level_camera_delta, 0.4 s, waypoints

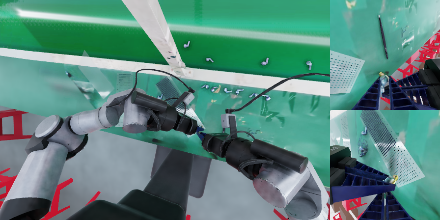R -5 581 -106, -66 71 25, 72 69 -6, 5. L 0 585 -87, 67 70 -23, 65 -71 -25, 16. Camera 686, -24 97 -3, 97 24 0

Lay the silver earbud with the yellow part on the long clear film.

R499499499500500500519 L500500501500499500484
